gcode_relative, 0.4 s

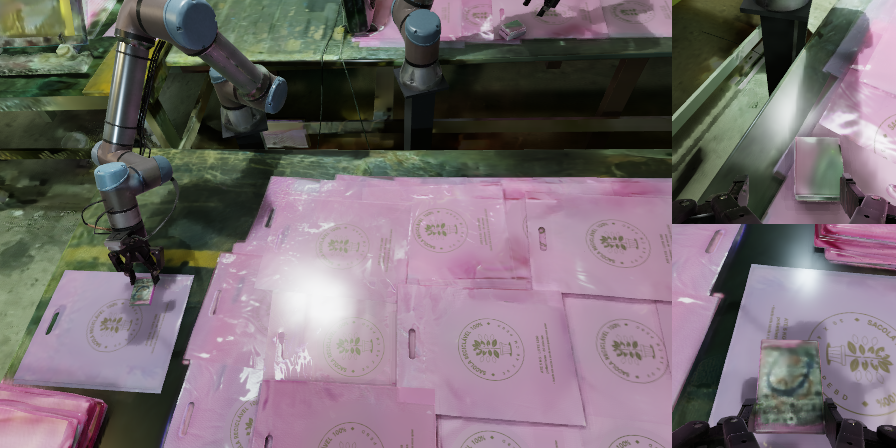R 637 -639 80, 48 -10 -87, -21 -98 0, 57. L -108 779 106, 9 -48 -87, -98 -19 0, 76. Camera 1352 -143 1147, -58 3 -82, 20 97 -11

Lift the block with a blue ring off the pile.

T1 G91 G1 X0.9 Y-4.3 Z-0.8 A0.0 B0.3 C-0.7 S16.7
T2 G91 G1 X-5.1 Y1.9 Z-2.0 A0.0 B0.0 C0.0 S76.0
